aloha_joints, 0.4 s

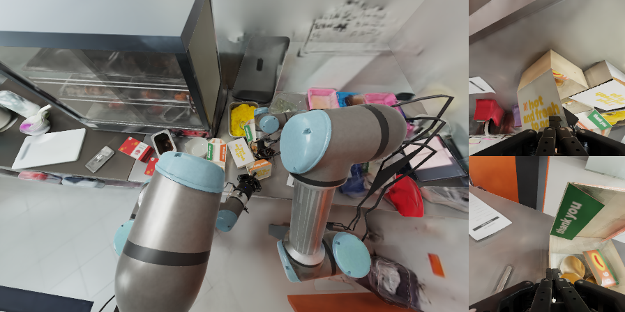R joints 102 -51 100 -97 -92 -11, 386 -144 43, -65 -16 -74, -36 93 11, 3. L joints -7 -55 149 -215 -39 -53, 293 -72 133, 74 -40 -54, 48 88 0, 1. Camera 80 -1 866, 39 5 -92, 5 -100 -3
[-0.118, -0.953, 2.606, -3.750, -0.679, -0.929, 0.01, 1.773, -0.884, 1.742, -1.688, -1.601, -0.198, 0.03]

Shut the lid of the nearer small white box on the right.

[0.031, -0.797, 2.563, -4.009, -0.759, -0.737, 0.00, 1.773, -0.886, 1.736, -1.680, -1.601, -0.198, 0.41]
